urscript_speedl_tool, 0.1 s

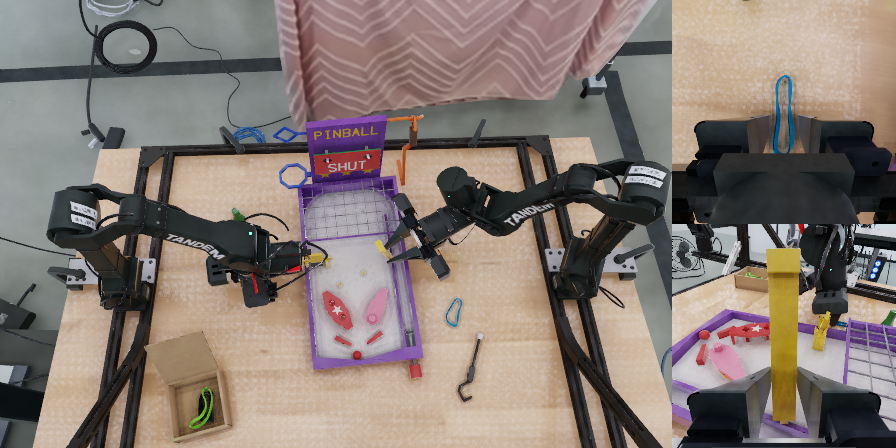R 90 899 362, -86 33 -39, -44 -8 90, 22. L -185 984 369, -4 96 27, 99 0 16, 26. Camera 997, -2 90 43, 100 2 0

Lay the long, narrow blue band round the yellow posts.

speedl(in_tool([0.000, 0.000, 0.000, 0.00, 0.00, 0.00]), a=5) # right
rq_move(196) # right
speedl(in_tool([-0.002, -0.002, 0.010, 0.00, 0.00, 0.00]), a=5) # left
rq_move(193) # left
